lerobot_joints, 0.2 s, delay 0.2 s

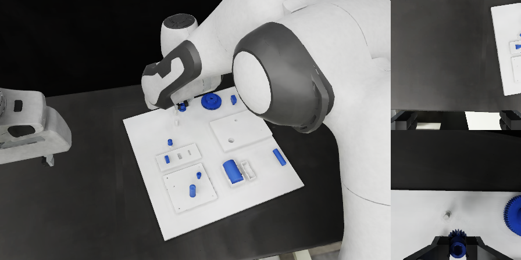R joints 14 35 2 -110 -2 146 51, 600 -76 67, 1 0 -100, 20 -98 0, 15. L joints 0 -38 0 -159 -1 120 44, 328 249 298, -1 -2 -100, 2 -100 2, 78. Camera -8 16 796, 57 -12 -81, -21 -98 0
{"right_j1.pos": 14.3, "right_j2.pos": 35.0, "right_j3.pos": 2.1, "right_j4.pos": -110.5, "right_j5.pos": -2.0, "right_j6.pos": 146.3, "right_j7.pos": 51.3, "right_grip.pos": 19, "left_j1.pos": -0.2, "left_j2.pos": -38.1, "left_j3.pos": 0.2, "left_j4.pos": -158.7, "left_j5.pos": -0.9, "left_j6.pos": 120.0, "left_j7.pos": 44.3, "left_grip.pos": 100}

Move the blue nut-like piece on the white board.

{"right_j1.pos": 15.7, "right_j2.pos": 38.1, "right_j3.pos": 1.8, "right_j4.pos": -105.0, "right_j5.pos": -1.8, "right_j6.pos": 143.2, "right_j7.pos": 53.5, "right_grip.pos": 0, "left_j1.pos": -0.2, "left_j2.pos": -38.1, "left_j3.pos": 0.2, "left_j4.pos": -158.7, "left_j5.pos": -0.9, "left_j6.pos": 120.0, "left_j7.pos": 44.3, "left_grip.pos": 100}
